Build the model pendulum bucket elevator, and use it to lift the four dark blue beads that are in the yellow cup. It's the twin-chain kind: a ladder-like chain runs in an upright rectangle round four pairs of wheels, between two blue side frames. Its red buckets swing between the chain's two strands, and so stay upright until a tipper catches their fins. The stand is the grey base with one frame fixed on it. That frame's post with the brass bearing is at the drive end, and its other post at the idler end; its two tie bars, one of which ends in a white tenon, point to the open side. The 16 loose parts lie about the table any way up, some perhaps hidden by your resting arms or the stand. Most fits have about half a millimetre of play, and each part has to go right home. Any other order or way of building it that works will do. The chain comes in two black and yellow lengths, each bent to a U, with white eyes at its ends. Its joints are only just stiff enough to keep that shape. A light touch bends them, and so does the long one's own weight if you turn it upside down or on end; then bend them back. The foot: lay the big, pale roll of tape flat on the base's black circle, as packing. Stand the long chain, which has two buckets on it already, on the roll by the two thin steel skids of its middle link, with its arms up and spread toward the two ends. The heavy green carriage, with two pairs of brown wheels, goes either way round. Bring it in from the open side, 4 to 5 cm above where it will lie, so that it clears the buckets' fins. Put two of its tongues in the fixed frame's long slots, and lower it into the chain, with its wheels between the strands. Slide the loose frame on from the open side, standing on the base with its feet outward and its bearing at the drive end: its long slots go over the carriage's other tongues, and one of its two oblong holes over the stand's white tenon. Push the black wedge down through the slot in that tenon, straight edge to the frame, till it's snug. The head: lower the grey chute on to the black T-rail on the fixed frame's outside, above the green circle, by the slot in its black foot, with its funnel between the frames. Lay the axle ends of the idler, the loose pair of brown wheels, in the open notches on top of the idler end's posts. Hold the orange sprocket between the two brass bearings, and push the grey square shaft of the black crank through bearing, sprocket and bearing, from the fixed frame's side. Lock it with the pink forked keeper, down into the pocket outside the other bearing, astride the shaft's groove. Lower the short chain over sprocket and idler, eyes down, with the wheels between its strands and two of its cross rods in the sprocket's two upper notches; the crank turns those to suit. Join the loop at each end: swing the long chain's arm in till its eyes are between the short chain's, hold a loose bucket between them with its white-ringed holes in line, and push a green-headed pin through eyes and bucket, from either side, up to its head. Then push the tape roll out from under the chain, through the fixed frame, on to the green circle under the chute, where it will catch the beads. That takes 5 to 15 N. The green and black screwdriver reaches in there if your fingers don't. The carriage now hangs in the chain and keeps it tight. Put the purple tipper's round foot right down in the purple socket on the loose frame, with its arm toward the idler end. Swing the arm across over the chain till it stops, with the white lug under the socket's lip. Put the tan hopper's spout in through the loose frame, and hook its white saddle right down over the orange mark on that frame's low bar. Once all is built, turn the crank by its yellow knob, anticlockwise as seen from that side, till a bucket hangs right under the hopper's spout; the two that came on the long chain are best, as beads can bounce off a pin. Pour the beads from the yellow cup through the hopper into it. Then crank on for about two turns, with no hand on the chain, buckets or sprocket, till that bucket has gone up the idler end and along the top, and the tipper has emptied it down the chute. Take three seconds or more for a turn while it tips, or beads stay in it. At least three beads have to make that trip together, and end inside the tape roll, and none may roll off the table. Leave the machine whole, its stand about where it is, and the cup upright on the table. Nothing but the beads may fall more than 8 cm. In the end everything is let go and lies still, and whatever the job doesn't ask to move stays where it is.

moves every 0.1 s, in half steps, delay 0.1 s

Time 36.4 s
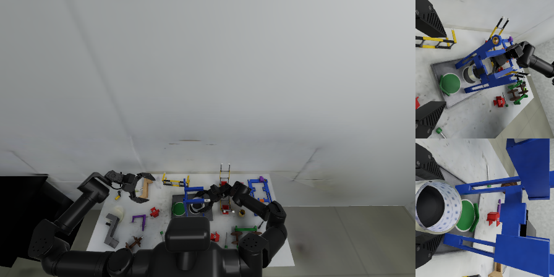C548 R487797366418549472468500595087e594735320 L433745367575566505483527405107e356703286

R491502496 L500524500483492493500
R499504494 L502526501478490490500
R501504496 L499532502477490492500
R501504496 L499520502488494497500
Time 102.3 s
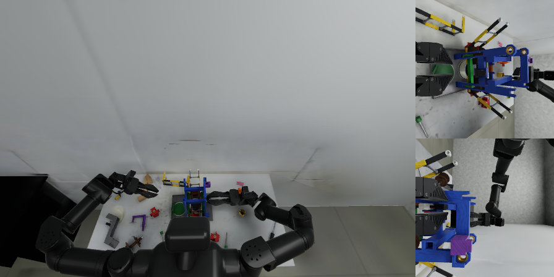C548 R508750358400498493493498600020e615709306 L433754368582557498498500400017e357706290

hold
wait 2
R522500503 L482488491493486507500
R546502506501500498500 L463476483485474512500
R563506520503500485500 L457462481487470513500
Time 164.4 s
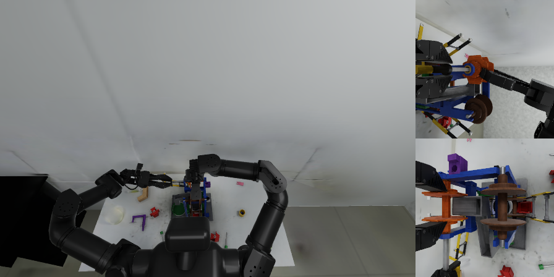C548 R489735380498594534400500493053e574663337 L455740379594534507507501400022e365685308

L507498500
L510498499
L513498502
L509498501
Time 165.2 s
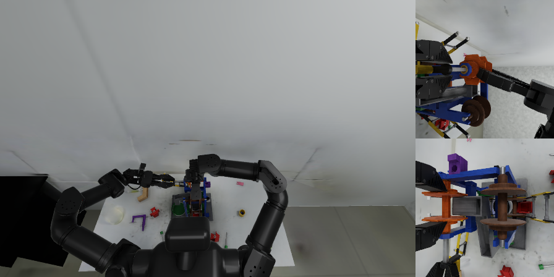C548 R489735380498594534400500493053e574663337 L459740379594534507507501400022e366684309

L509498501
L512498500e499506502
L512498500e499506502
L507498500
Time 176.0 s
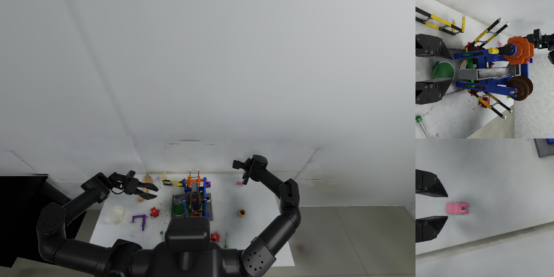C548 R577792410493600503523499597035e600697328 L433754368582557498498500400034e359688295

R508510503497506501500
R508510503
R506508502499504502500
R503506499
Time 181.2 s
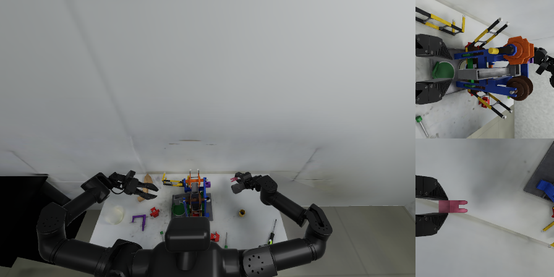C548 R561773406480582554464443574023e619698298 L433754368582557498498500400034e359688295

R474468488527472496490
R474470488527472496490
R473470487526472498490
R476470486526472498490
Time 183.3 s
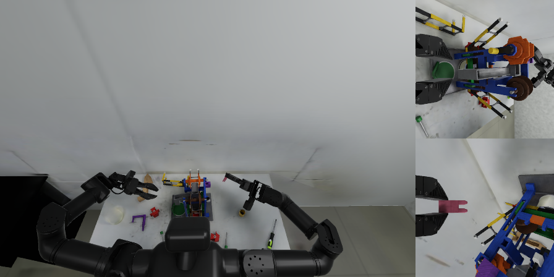C548 R540748397434537566435427476023e622700284 L433754368582557498498500400034e359688295

R474468492527472496490
R474468492527472496490
R474468492527472496490
R476468493527472496490
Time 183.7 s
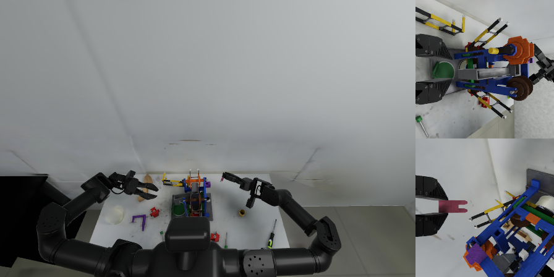C548 R534741394421526555443438447023e622699287 L433754368582557498498500400034e359688295

R475468491528472497490
R474468492528472497490
R474470492526472498490
R474468492526472498490
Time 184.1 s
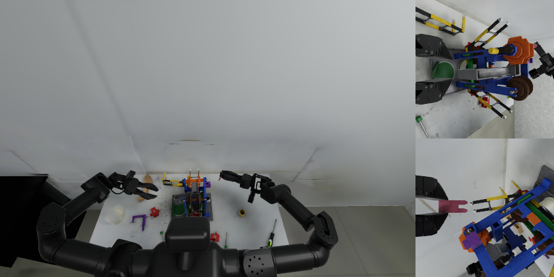C548 R528734392411518542455452425023e620698292 L433754368582557498498500400034e359688295

R474468492527472496490
R473468490528472497490
R472468491528472497490
R469472489527472496490
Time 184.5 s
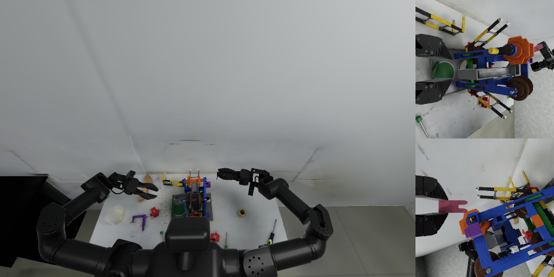C548 R523728390404513526471469409023e619697299 L433754368582557498498500400034e359688295

R466472487527472496490
R459476485525472495490
R458482487520476494490
R464486489515482495490
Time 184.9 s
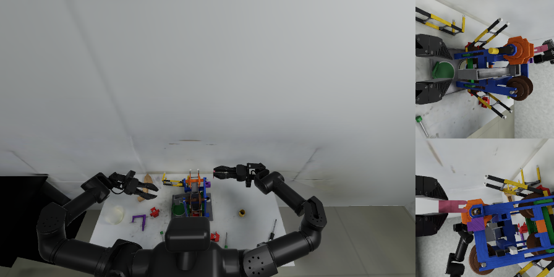C548 R516723386401513509490486401023e615695306 L433754368582557498498500400034e359688295

R472490491512486496490
R477492492509488497490
R478494493508490498490
R483496493506492499490
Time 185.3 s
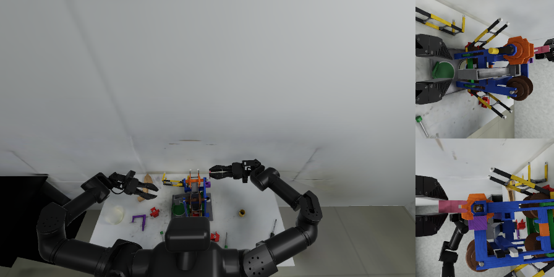C548 R510721384401516500499495400023e613693311 L433754368582557498498500400034e359688295

R484496495506492499490
R486496496506494499490
R486496496506494499490e495506508
R486498493506494499490
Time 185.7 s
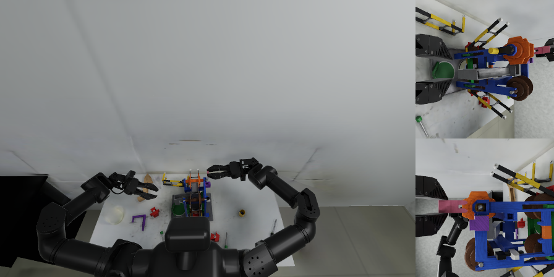C548 R508720383402517496504499400023e612693314 L433754368582557498498500400034e359688295

R491500496
R497502498
hold
hold
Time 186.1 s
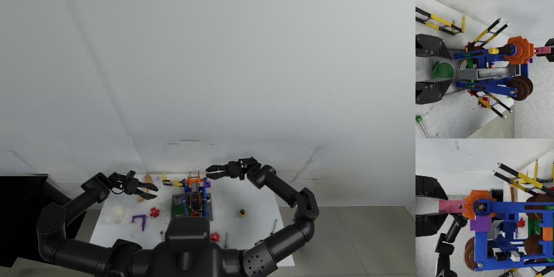C548 R506720383402517494506500400023e611694315 L433754368582557498498500400034e359688295

R496506499
R494512498
R496512499
R496514499
R496516499
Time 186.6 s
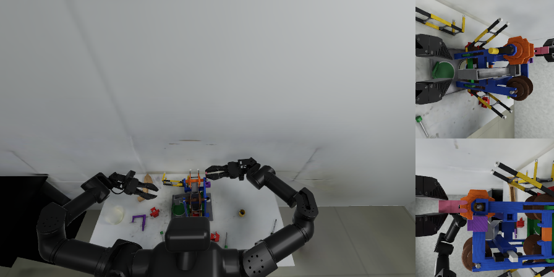C548 R505721383402517494506501400023e611694315 L433754368582557498498500400034e359688295

R497516501
R499516502
R499516502
R500516500
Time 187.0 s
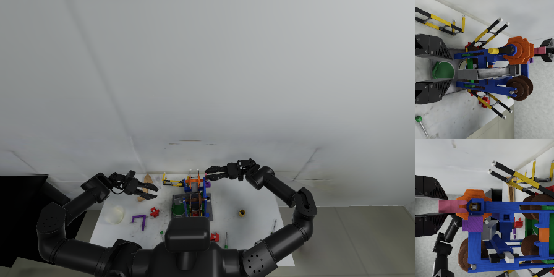C548 R505724383402517494506501400023e610695315 L433754368582557498498500400034e359688295

R500516500
R500516500
R500516500
R502518501
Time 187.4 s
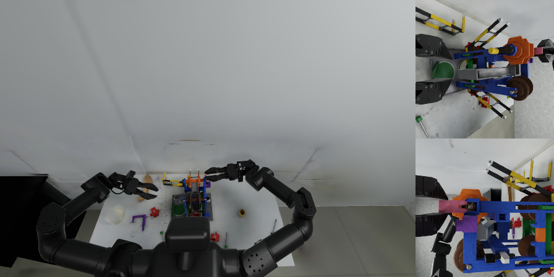C548 R505726382402517494506501400023e610695316 L433754368582557498498500400034e359688295

R501518503
R501518503
R502518501
R502518501
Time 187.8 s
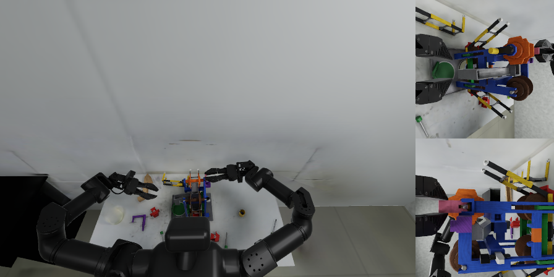C548 R505728383402517494507501400023e610696316 L433754368582557498498500400034e359688295

R502518501
R502514501
R502508501
R502506501
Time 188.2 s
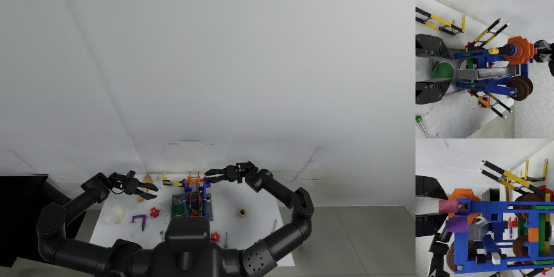C548 R505730382402517494507501400023e610697316 L433754368582557498498500400034e359688295

R502506501
R502506501
R502506501
R502506501
R502504501
R502506501499500497514 L500500500500500500490
R502506501499500497512 L500500500500500500490
R502504501499500497510 L500500500500500500492
R498496499
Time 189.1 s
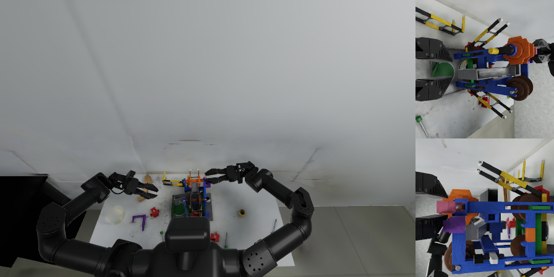C548 R505731383402518494506500400032e610697317 L433754368582557498498500400026e359688296

R498496499
R498496499
R498496499
R517494499 L508516524501500510500
R538492501 L516532549501502520500
R543492507 L519532551501504520500
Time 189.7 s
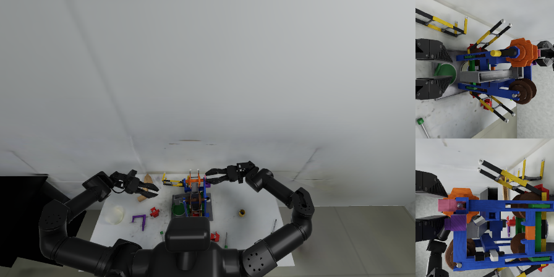C548 R507731382402518493507500400034e610697316 L434756371579561499498500400024e361686299

R544488502496508502500 L518536550500504519500
R548486496493512503500 L519542555500502522500
R548486493492512502500 L518536553501502520500
R539486488488516504500 L516536551500504519500
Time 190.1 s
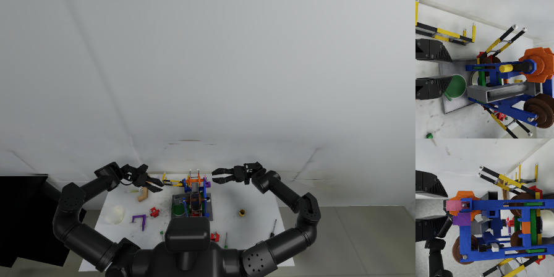C548 R516729382402517498502497400034e614697309 L437763382569572497496501400024e370680314

R536486481484520506500 L518540557500502522500
R533488479485520505500 L519536551501502520500
R530488479483520503500 L519536551502502518500
R531484478483522503500 L518540557501502520500
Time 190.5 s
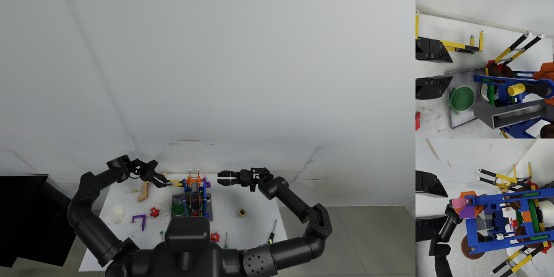C548 R523727379402515509489485402034e619697297 L441770392558581497494501400024e381679325

R529484481486520503500 L518536553501504520500
R529484481487520506500 L519536551501504520500
R532484480485522505500 L519540555500502522500e563532546
R532486480486520503500 L519536551500502519500e557534540
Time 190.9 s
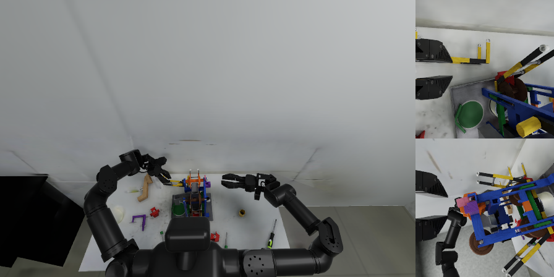C548 R529725375404514522475473407034e622699284 L444777403546589497491501400024e392681335

R536482478483522503500 L513520528500502507500
R541482474480528506500 L504508508
R546478470477532506500
R547478469477530506500
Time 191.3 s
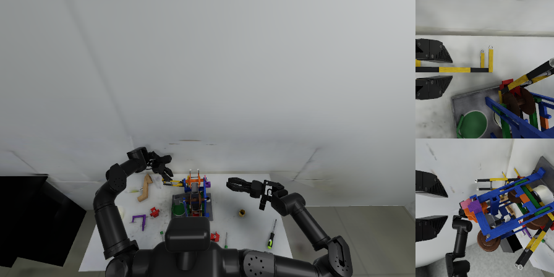C548 R537723370408516537460459418034e622701269 L446780408541591496491500400024e399685339

R546478473478530505500
R545480475477530502500
R536480481472524499500
R531480489469520496500e497472486
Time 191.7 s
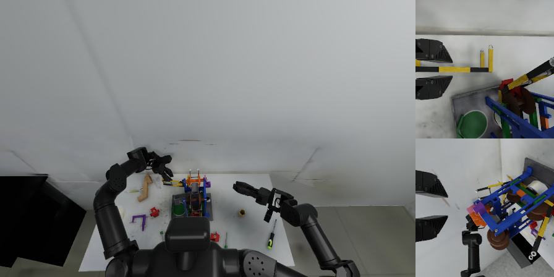C548 R546719365417522552446444437034e620703256 L446780408541591496490500400024e399685339

R523480501468514494500e507460519
R516484508465510491500
R510484514463506490500
R507482514463506490500
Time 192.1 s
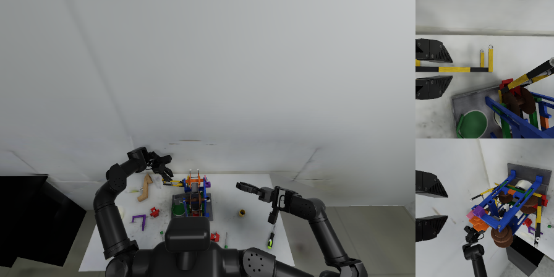C548 R549716364424539552438433459034e621697260 L446780408541591496490500400024e399685339

R505480518463504490500
R504480519463504490500
R493476536464502493500
R484474549462500496500
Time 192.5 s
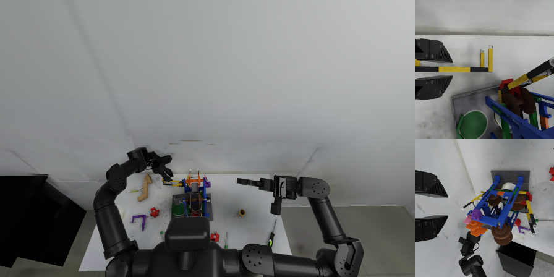C548 R550712368429557541432430480034e622692278 L446780408541591496490500400024e399685339

R470478560467498500500
R465478563472496503500
R461478563476496503500
R475486541486498503500
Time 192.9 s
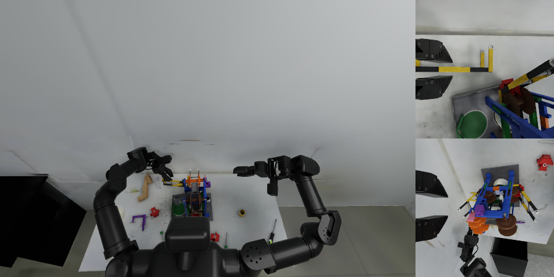C548 R545708379429566526431428495034e617696302 L446780408541591496490500400024e399685339

R468502534488492507500
R459516540485488509500
R450526544483486511500
R469518530490492508500
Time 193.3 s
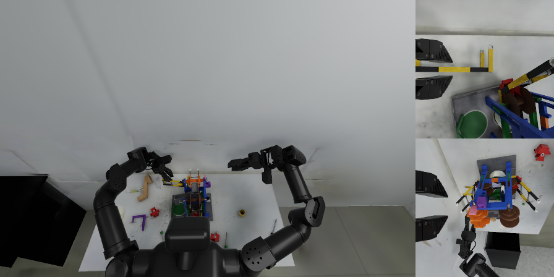C548 R538708386425564514435424498034e610698316 L446780408541591496490500400024e399685339

R476518522492492504500
R476520518494492506500
R472522517494492506500
R481516514494494506500
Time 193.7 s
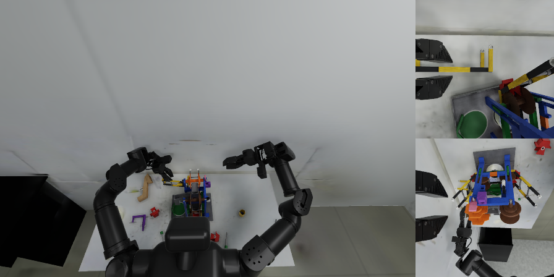C548 R532712391421561506438421498034e602700326 L446780408541591496490500400024e399685339

R485514512495494504500
R488514511495496504500
R489512510
R491512506496498502500
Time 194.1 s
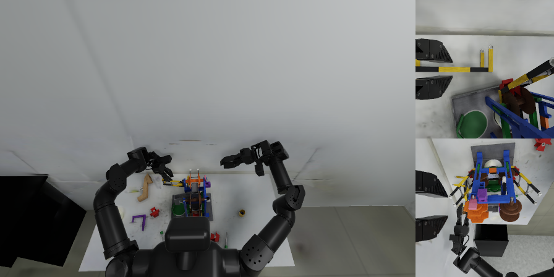C548 R529714393419559502441419498034e597701331 L446780408541591496490500400024e399685339

R492510504
R491512506497496501500
R493508507
R495506504
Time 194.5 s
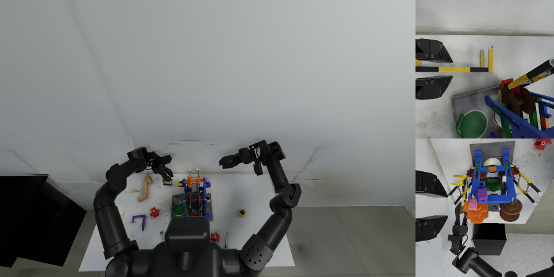C548 R527716394419558499442419498034e594702333 L446780408541591496490500400024e399685339

hold
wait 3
L506514499
L511528498
L511524498
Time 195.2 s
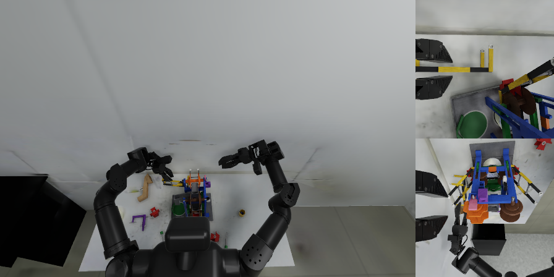C548 R527716394419558499442419498034e593703334 L446782408541591496490500400024e399686339

L510518499
L511518502
L510522499
L506512502
